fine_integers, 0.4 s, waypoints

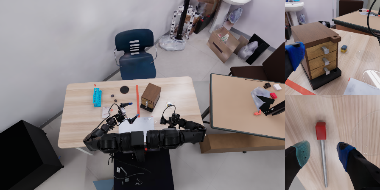R 183 -250 52, 2 3 -100, 98 -21 2, 34. L 284 22 227, 43 -90 8, -90 -43 0, 94. Camera -188 -4 1346, 46 -3 -89, -7 -100 -1
18259,-25039,5178,-24407,-19673,-563,3433,28379,2191,22703,14583,-9131,15779,9362

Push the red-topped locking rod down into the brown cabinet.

18017,-25029,1333,-24501,-19489,-329,2964,28387,2210,22693,14575,-9157,15779,9419
